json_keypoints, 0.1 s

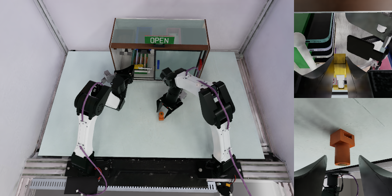R 276 -50 47, -22 20 -96, -69 -72 1, 50. L 532 118 106, 100 -8 -1, 0 -1 100, 18. Camera -169 6 955, 51 2 -86, 2 -100 -2
{"right": {"points": [301.8, -73.5, 161.6, 300.1, -24.6, 46.6, 251.8, -74.7, 47.1]}, "left": {"points": [412.7, 127.9, 106.9, 532.4, 117.6, 125.2, 532.2, 117.9, 87.3]}}

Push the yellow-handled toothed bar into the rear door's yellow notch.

{"right": {"points": [302.3, -76.4, 171.3, 300.6, -27.2, 56.4, 252.2, -77.7, 56.8]}, "left": {"points": [412.7, 127.9, 107.0, 532.3, 117.7, 119.2, 532.2, 117.8, 93.6]}}
